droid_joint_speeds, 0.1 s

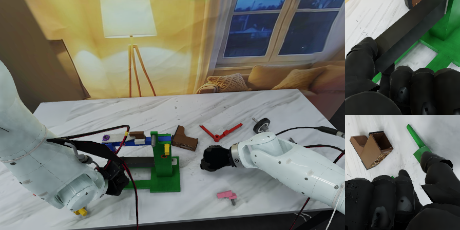R joints -54 -43 30 -82 -120 -30 -32, 477 -160 60, 25 -2 -97, -22 -97 -4, 29, tips 13 -125 204, 25 -151 201, -1 -111 118, 8 -116 107, 22 -114 97. L joints -16 -78 86 -107 146 -17 -20, 458 175 95, 98 -19 -9, -14 -27 -95, 21, tips -5 138 197, -3 162 190, -10 125 107, -2 127 93, 8 125 80. Camera 77 -4 704, 72 -1 -70, -4 -100 -2

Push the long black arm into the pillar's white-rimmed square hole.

[0.00, 0.00, 0.00, 0.00, 0.00, 0.00, 0.00, 0.69, 0.000, 0.000, 0.000, 0.000, 0.000, 0.000, 0.000, 0.000, 0.000, 0.000, 0.000, 0.000, 0.000, 0.000, 0.000, 0.00, 0.01, 0.01, 0.00, 0.01, 0.00, 0.00, 1.00, 0.000, 0.000, 0.000, 0.000, 0.000, 0.000, 0.000, 0.000, 0.000, 0.000, 0.000, 0.000, 0.000, 0.000, 0.000]
